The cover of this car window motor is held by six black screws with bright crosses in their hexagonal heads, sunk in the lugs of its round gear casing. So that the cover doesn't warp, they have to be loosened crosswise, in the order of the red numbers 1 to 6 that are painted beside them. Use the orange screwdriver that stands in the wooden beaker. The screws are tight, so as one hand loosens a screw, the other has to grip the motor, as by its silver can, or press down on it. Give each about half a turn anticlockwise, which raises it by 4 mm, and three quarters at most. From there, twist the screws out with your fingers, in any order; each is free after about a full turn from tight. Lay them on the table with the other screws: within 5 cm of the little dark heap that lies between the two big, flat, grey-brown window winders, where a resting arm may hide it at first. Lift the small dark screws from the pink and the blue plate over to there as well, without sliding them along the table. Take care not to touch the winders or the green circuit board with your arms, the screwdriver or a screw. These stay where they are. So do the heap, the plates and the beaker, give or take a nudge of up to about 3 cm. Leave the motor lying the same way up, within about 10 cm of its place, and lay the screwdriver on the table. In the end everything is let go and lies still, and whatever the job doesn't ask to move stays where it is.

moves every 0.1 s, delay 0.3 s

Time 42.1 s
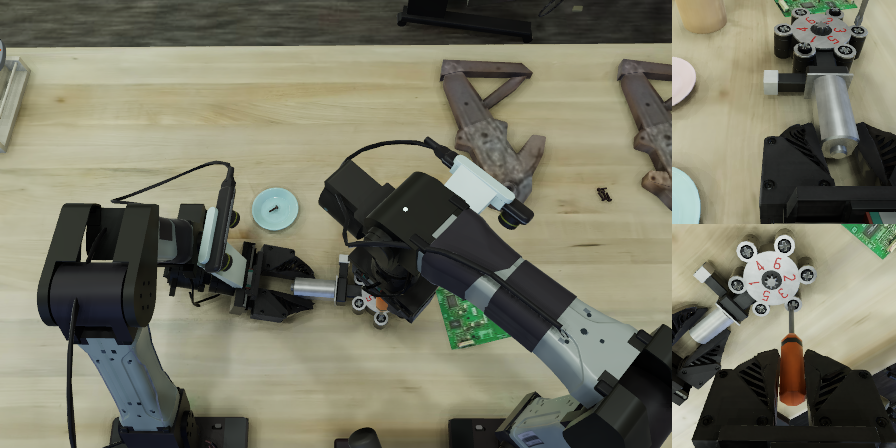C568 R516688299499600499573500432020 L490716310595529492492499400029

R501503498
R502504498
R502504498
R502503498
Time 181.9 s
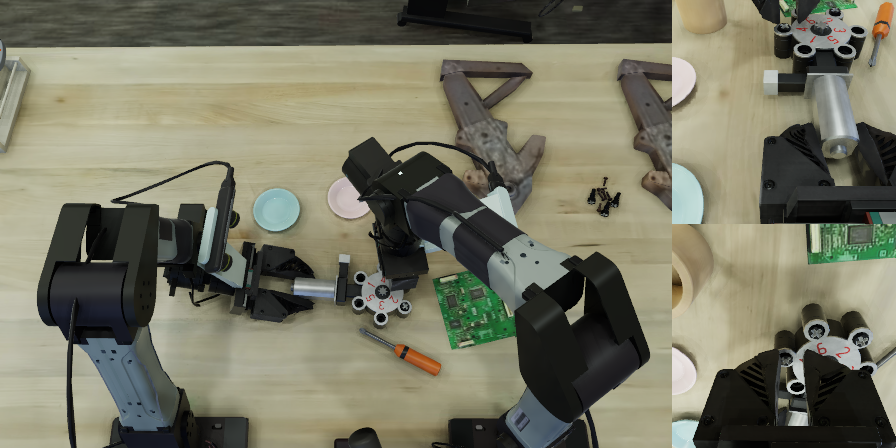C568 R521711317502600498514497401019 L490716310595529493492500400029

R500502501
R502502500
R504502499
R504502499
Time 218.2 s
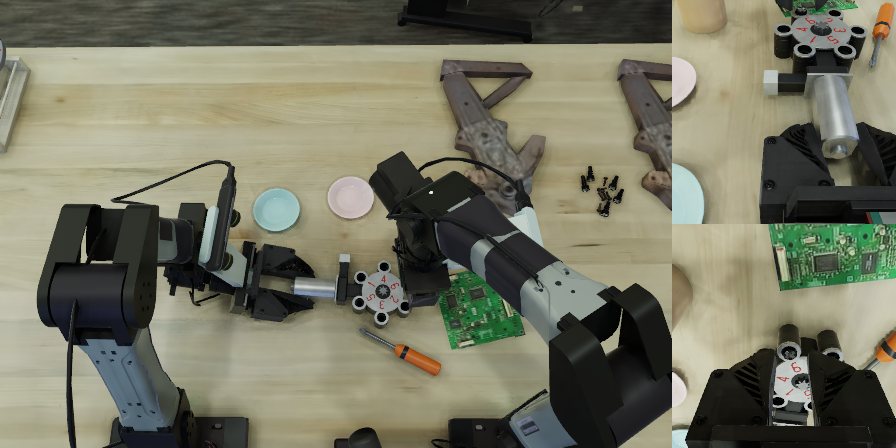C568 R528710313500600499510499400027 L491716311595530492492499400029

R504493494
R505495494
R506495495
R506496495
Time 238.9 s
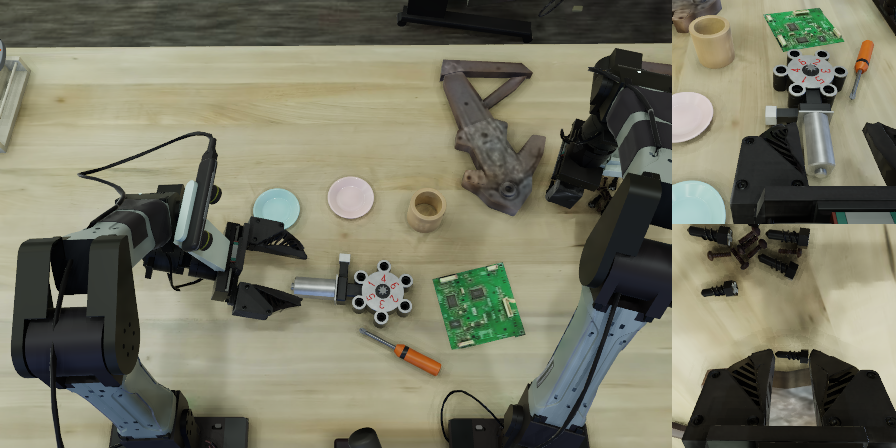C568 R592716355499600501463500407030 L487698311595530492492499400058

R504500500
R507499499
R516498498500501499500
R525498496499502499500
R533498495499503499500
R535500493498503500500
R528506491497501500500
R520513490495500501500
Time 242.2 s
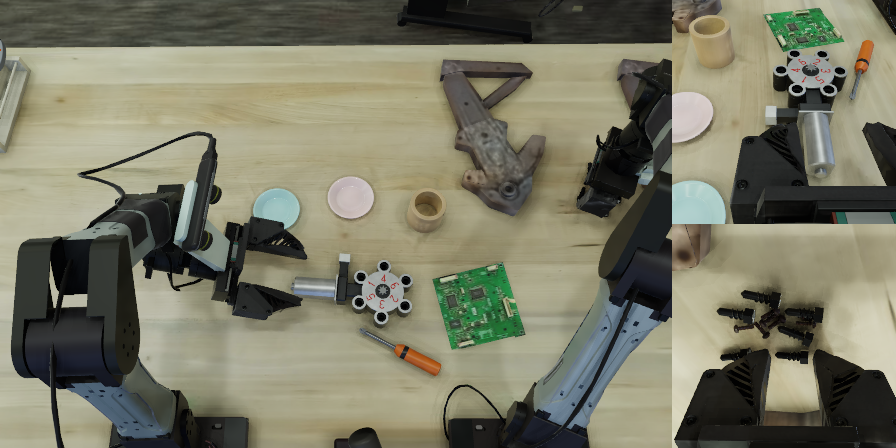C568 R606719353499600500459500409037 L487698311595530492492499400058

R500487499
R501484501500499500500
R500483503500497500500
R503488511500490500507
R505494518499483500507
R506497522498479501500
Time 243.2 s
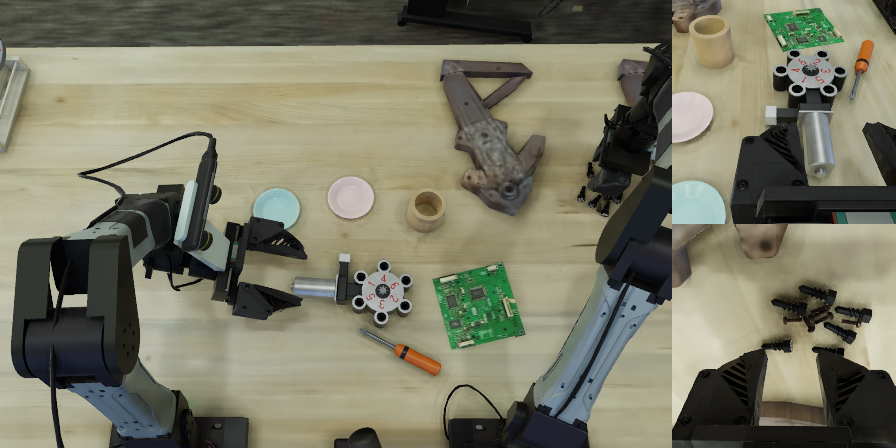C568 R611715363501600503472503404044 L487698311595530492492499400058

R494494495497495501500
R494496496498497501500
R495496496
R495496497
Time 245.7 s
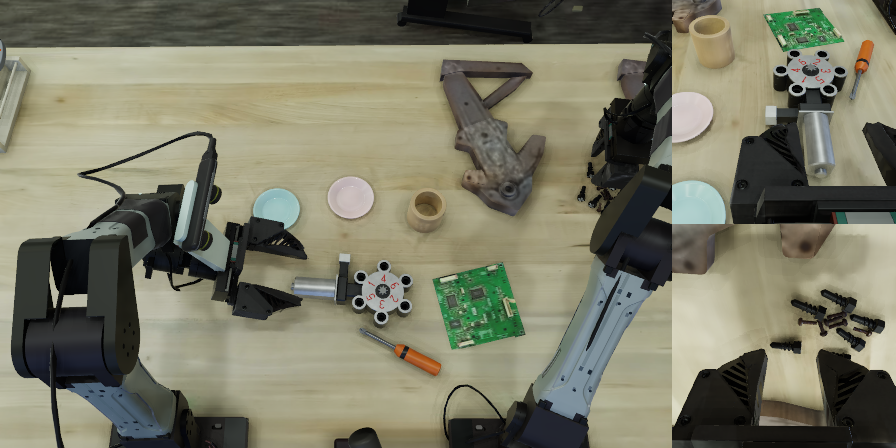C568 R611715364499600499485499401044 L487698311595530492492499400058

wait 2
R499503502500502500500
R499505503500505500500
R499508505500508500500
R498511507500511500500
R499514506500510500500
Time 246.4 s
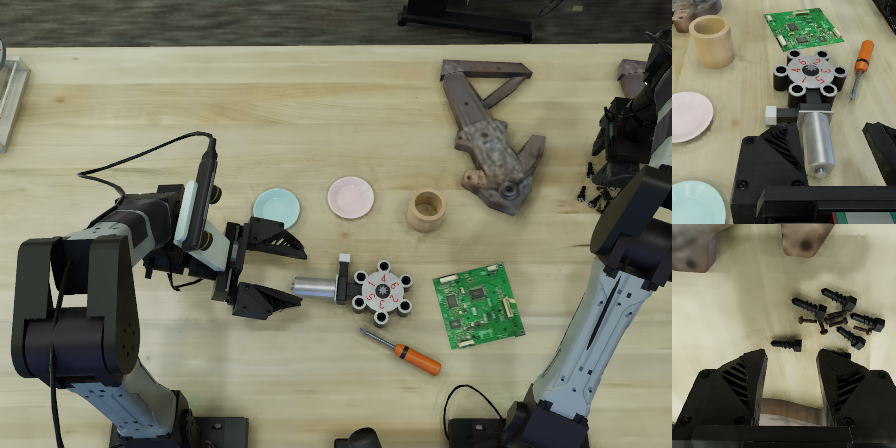C568 R611714365499600499485499401044 L487698311595530492492499400058

R499516506500508500500
R500518504500505501500
R500519501499504501500
R500517501499503501500
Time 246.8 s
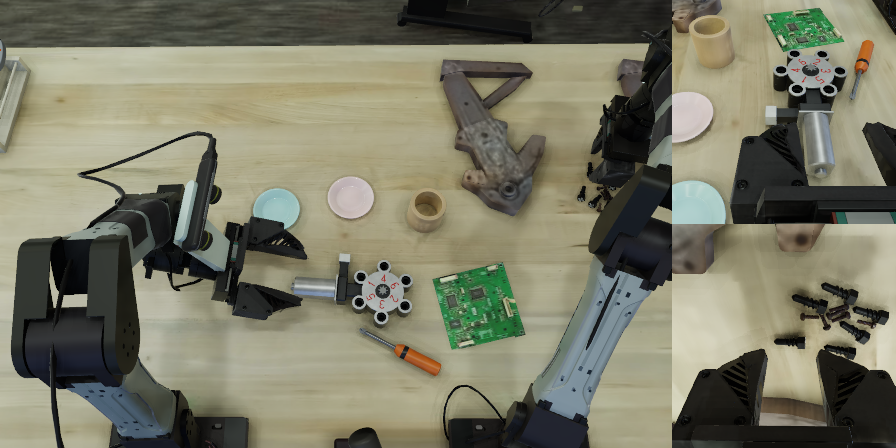C568 R610715366500600500478500402044 L487698311595530492492499400058

R501514501
R501512501
R501512500
R500511500
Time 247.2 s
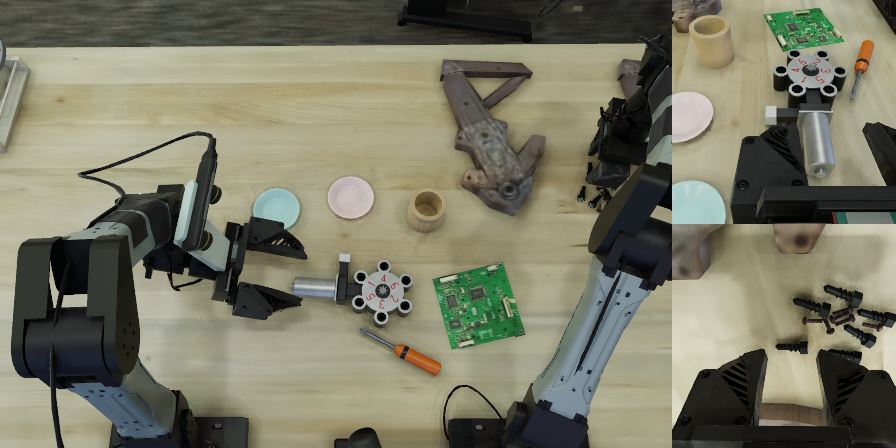C568 R610717366499600501476501403044 L487698311595530492492499400058

R501510500
R501510499
R500509499
R500508499499501501492
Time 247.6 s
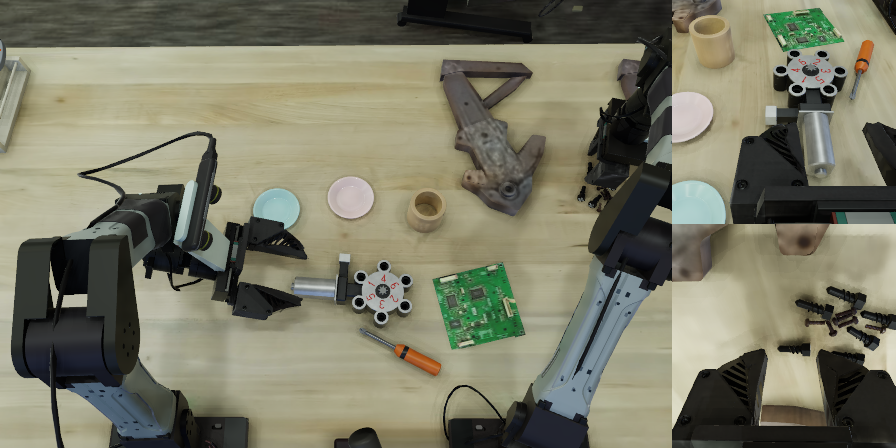C568 R610718366500600501476501403044 L487698311595530492492499400058

R500507499499501500492
R500507499499501500495
R500506499
R500506499
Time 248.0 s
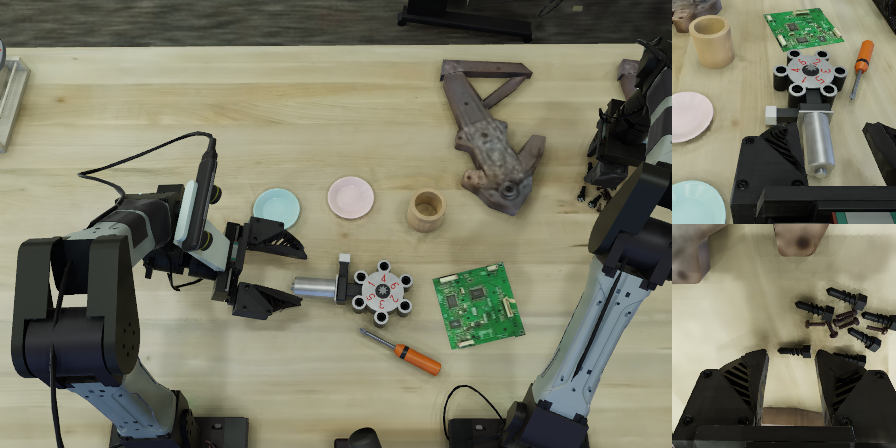C568 R610718367499600501475501403039 L487698311595530492492499400058

R500505499
R500505499
R500504498
R500504499499499500487
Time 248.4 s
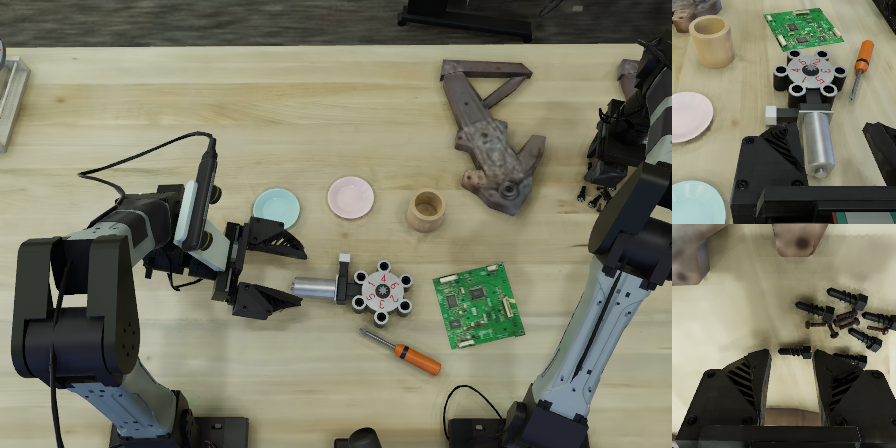C568 R610719367500600501474501403036 L487698311595530492492499400058

R500504498498499500487
R500503499499500500492
R501503500499500500493
R501503500499499500493
R501503500499499500493
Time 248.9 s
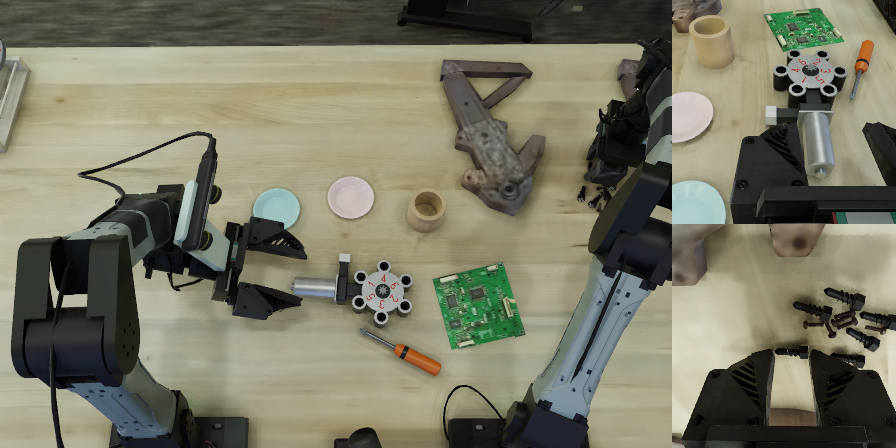C568 R610719366499600501474500403030 L487698311595530492492499400058

R501500501
R501498500499500500504
R500496500
R500494498499500500490
R500494498
R500494498500499500504
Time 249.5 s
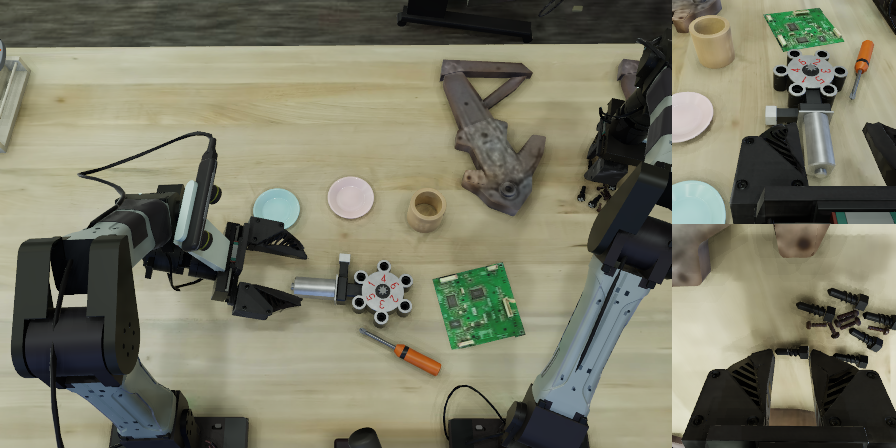C568 R610719367499600501474500403030 L487698311595530492492499400058

R500494498
R500494498
R500494498
R500494498
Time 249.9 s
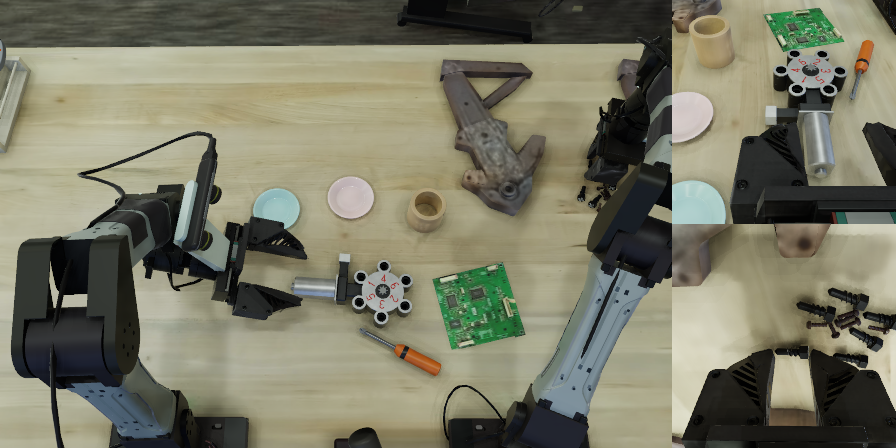C568 R610719367499600500474500403030 L487698311595530492492499400058

R500494498
R500494498
R500494498
R500494498
R500495498
R499495498
R499495498
R499493498
R500492499
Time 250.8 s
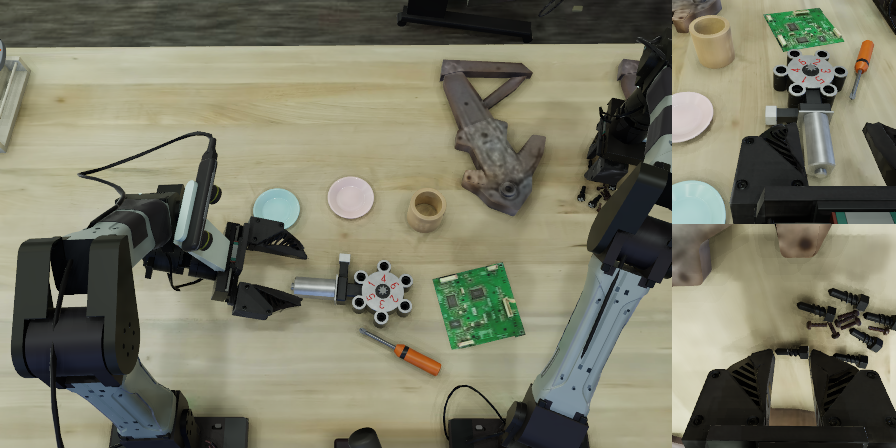C568 R610719367499600500475500403030 L487698311595530492492499400058

R501491499501502500500
R503490499501503499500
R505491498502505499500
R506491497503506499500
R506493497503507499500
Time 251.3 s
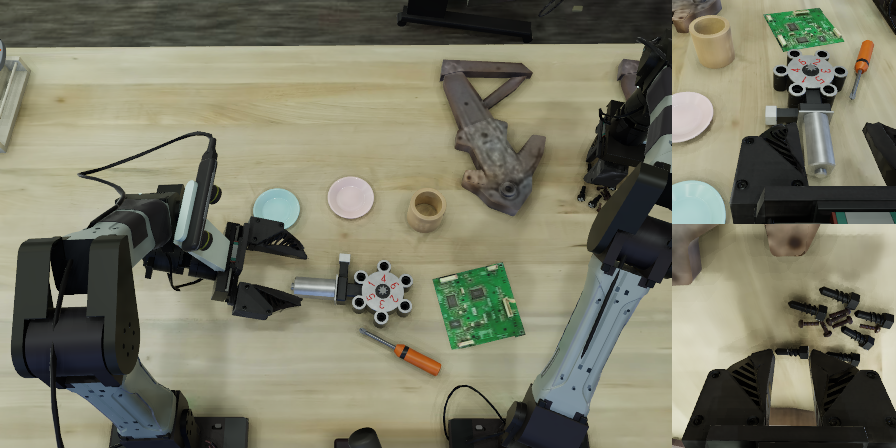C568 R610718365498600498475497403030 L487698311595530492492499400058

R508495501504507498500
R509499506505506498500
R507501509505504498500
R506501509505503498500
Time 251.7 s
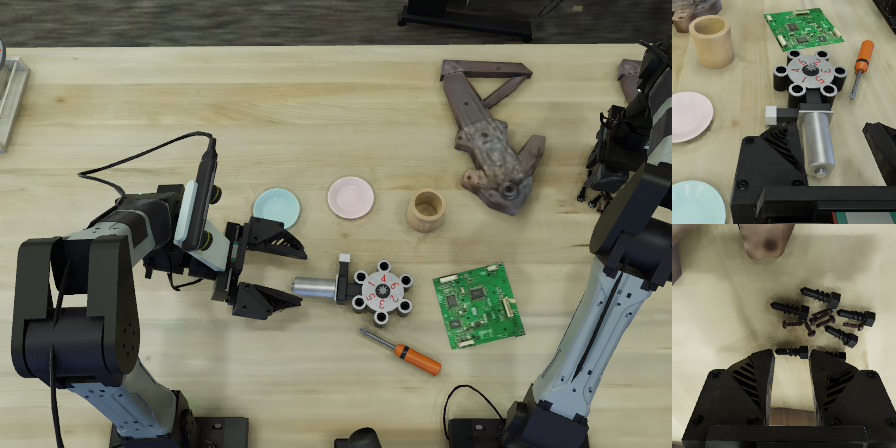C568 R609718362497600495472495404030 L487698311595530492492499400058

R506502509505503498490
R506502509505503498508
R506502509504503498500
R506501509504503498500
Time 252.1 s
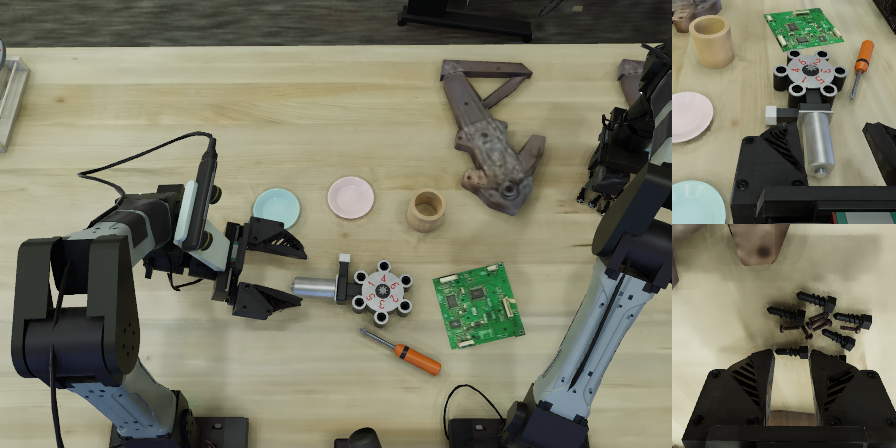C568 R610718361497600496471495404030 L487698311595530492492499400058

R506501509504503498500
R506501509504503498500
R505501508503502498500
R504501506502502499500
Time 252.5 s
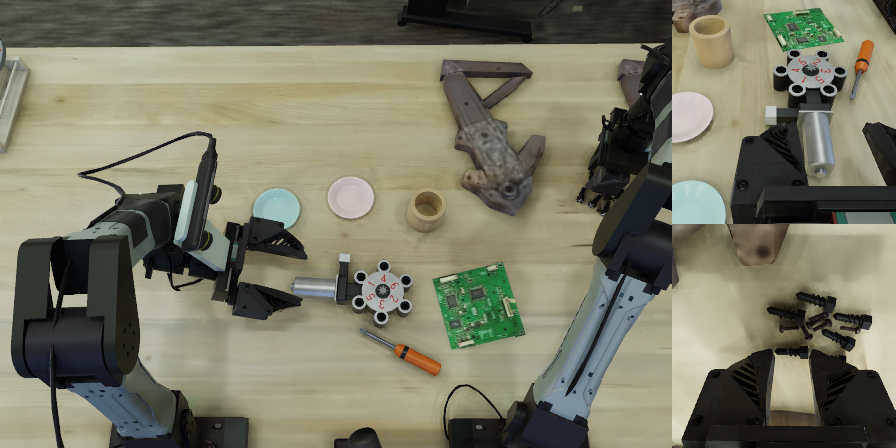C568 R610718361498600497471496404030 L487698311595530492492499400058

R502501503501501499514
R501501500500500500508
hold
R500501497
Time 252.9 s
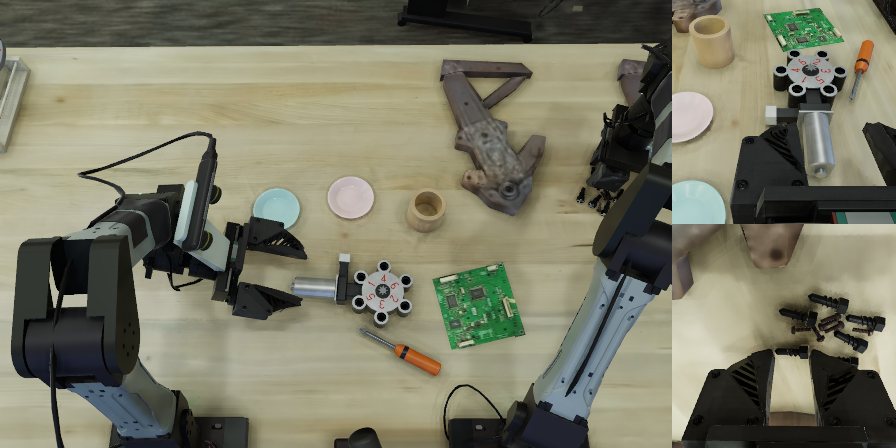C568 R611719364499600500469500405032 L487698311595530492492499400058

R499501497
R499501498
R499500498
R499500498
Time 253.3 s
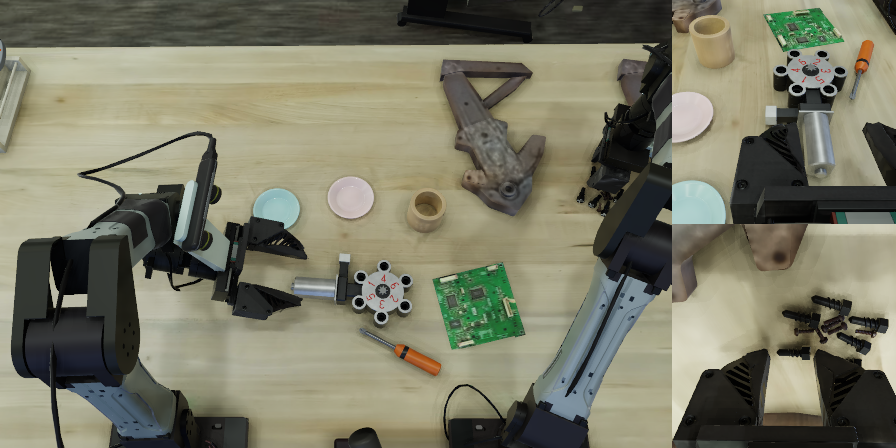C568 R612719364499600501468500405039 L487698311595530492492499400058

R499500498
R499500498
R499500498
R499496498
R499491498
R499477498
R500464501
R498457498
R493460489
R482474471495500502500
R475477462495500502500
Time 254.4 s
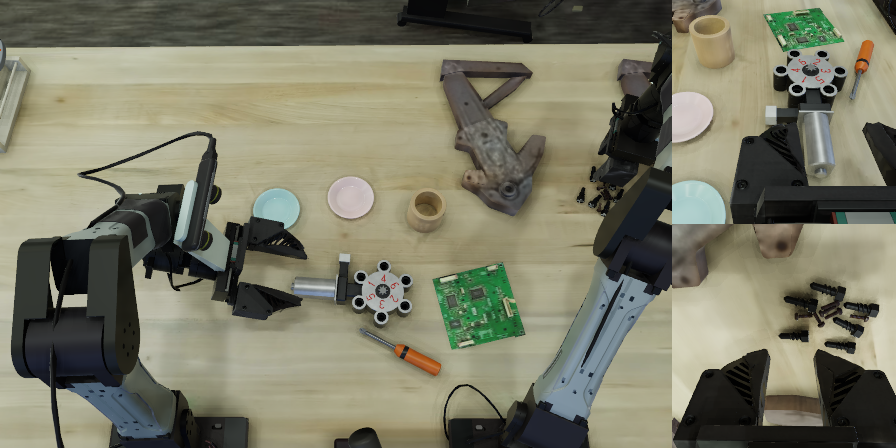C568 R612709365500600503468503405039 L487698311595530492492499400058

R474480461
R480477474505501498500
R486483490508501497500
R490491499507501497500
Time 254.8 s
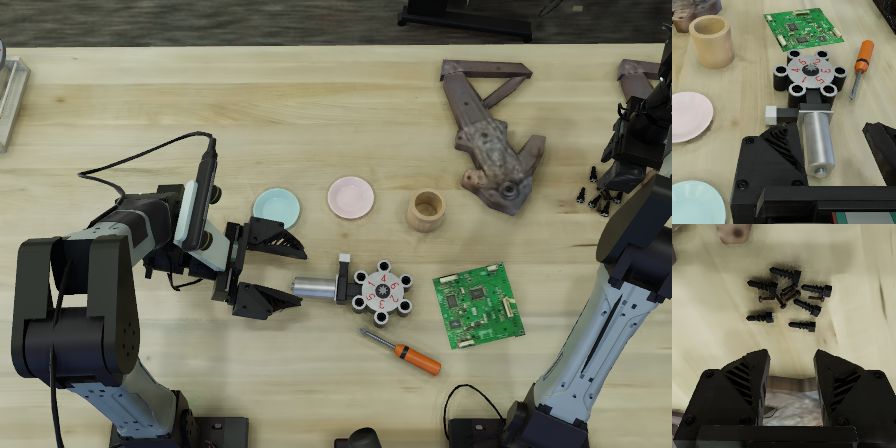C568 R607703354497600494468494405039 L487698311595530492492499400058

R496496508506501497500
R498498510505500498500
R499496510505500498500
R499495508504501498500
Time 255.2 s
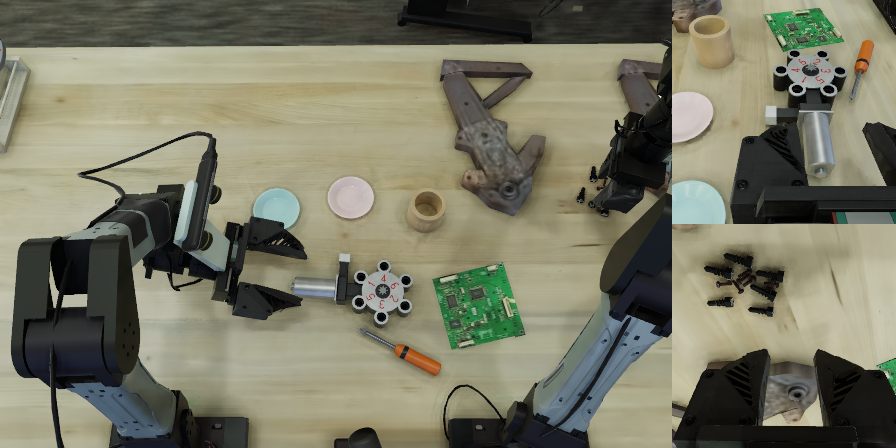C568 R603699346497600496468495405039 L487698311595530492492499400058

R499495507504501498500
R499495507504501498500
R499495506503500499500
R500495504
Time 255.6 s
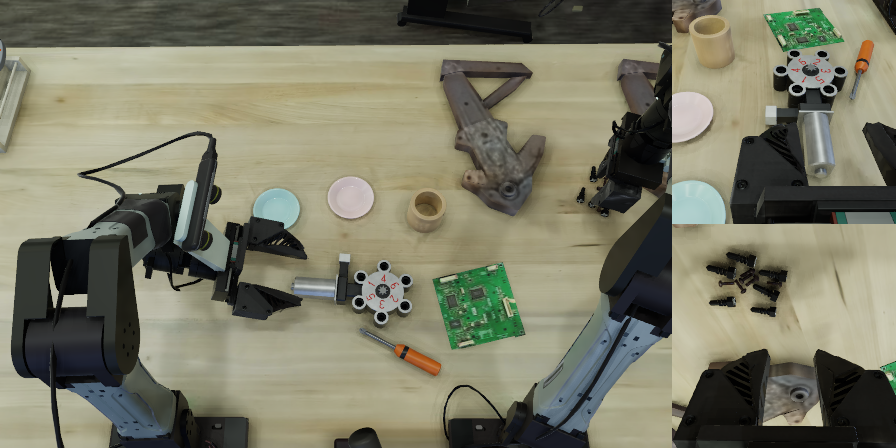C568 R602699347498600497468496405039 L487698311595530492492499400058

R500497503
R501497502
R501497502
R501497502
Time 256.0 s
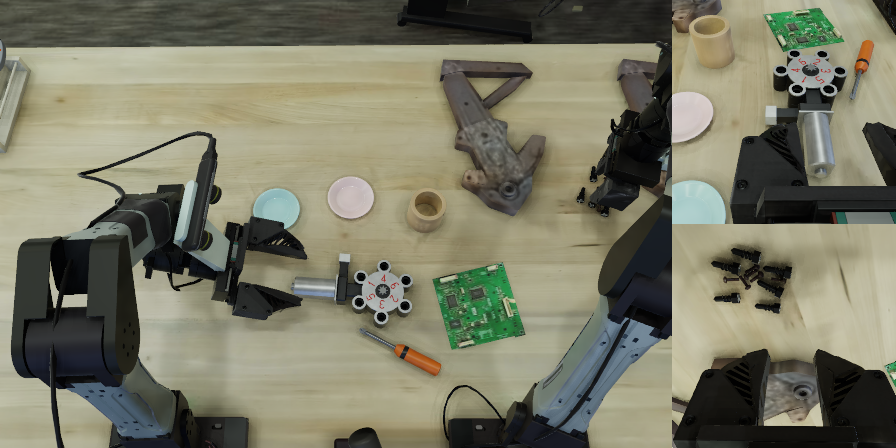C568 R602699348499600499468499405039 L487698311595530492492499400058

R501497502
R500498502
hold
hold
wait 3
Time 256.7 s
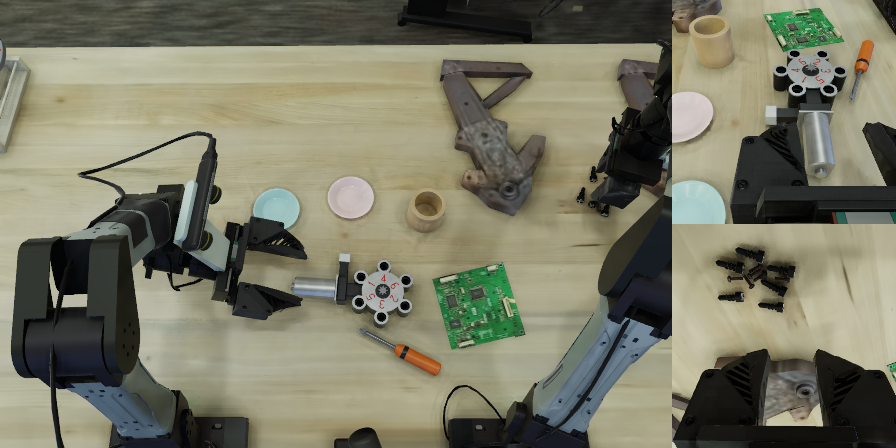C568 R602698348499600500468500405039 L487698311595530492492499400058

hold
hold
hold
hold
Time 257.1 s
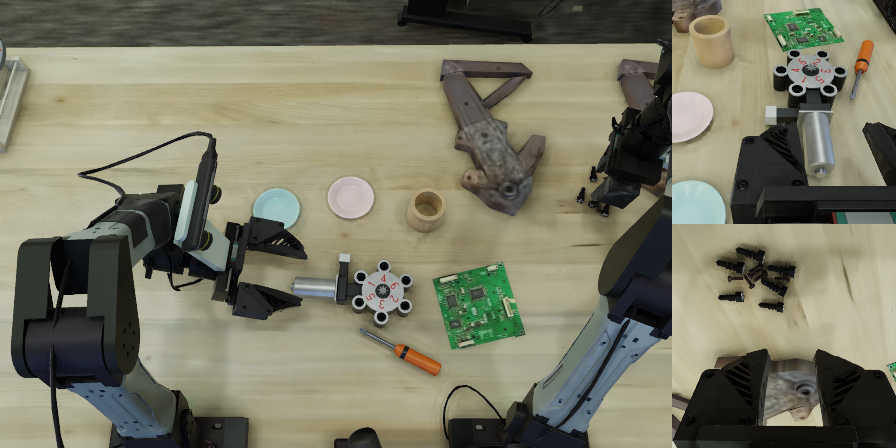C568 R602698348499600500468500405039 L487698311595530492492499400058

hold
hold
hold
hold
